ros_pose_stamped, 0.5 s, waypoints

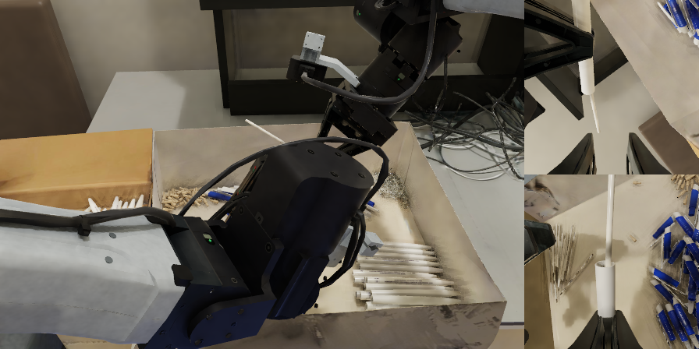R 367 -95 150, -17 65 -74, 91 -19 -37, 8. L 332 -34 170, 97 -4 -23, -18 55 -81, 23. Camera -34 -11 492, 74 -3 -67, -7 -100 -3
right_pose: {position: {x: 0.3670, y: -0.0946, z: 0.1495}, orientation: {x: -0.760, y: -0.539, z: -0.131, w: 0.338}}
right_gripper: {position: 0.0081}
left_pose: {position: {x: 0.3325, y: -0.0339, z: 0.1696}, orientation: {x: -0.361, y: 0.698, z: -0.305, w: 0.538}}
left_gripper: {position: 0.0229}

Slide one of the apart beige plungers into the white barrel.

right_pose: {position: {x: 0.3930, y: -0.1199, z: 0.1435}, orientation: {x: -0.701, y: -0.556, z: -0.202, w: 0.398}}
right_gripper: {position: 0.0000}
left_pose: {position: {x: 0.3420, y: -0.0118, z: 0.1281}, orientation: {x: -0.504, y: 0.756, z: -0.273, w: 0.316}}
left_gripper: {position: 0.0194}
